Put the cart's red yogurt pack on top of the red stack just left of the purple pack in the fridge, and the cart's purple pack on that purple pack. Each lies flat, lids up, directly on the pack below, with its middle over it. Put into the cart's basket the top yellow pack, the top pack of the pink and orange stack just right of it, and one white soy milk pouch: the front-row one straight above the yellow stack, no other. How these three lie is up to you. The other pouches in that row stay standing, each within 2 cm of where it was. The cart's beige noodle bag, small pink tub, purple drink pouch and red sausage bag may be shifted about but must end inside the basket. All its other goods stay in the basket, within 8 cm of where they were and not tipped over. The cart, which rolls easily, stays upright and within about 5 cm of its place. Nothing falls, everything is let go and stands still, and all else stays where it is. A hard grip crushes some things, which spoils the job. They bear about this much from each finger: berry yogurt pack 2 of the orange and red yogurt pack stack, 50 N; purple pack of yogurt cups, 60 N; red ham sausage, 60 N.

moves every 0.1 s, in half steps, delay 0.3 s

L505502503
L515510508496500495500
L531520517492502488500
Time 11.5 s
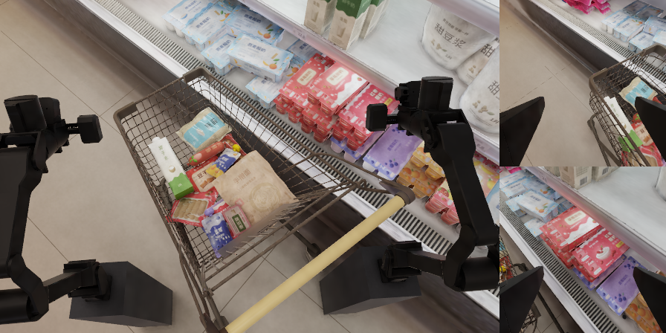C564 R594689386493566575600500509087 L393685373492563578600501509087

L551528525487502481500
L568538528484500478500
L585548529479500475500
L600558528474500473500
L613564524472498473500
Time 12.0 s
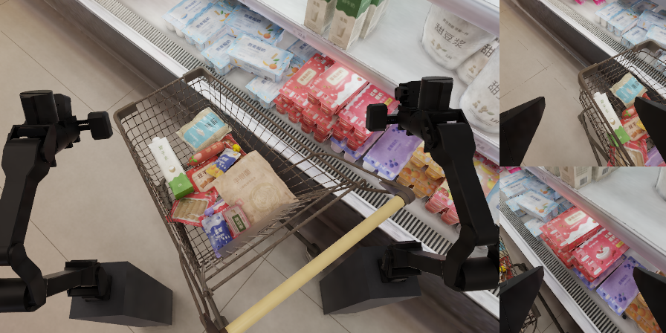C564 R594689386493566575600500509087 L400690377498568573599493509086

L625574514468494475500
L635582502465494478500
L642588489463492483500
L647592473460490488500
L644596459461488492500
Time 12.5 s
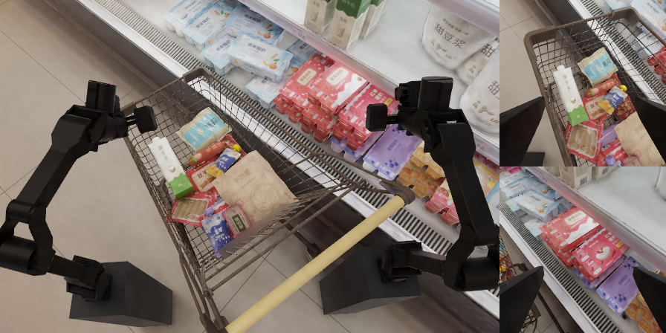C564 R594689386493566575600500509087 L428707382513582555595474515086

L637598444463488495500
L631598431465486501500
L621596420466486507500
L607594414472486509500
L591590411477488512500
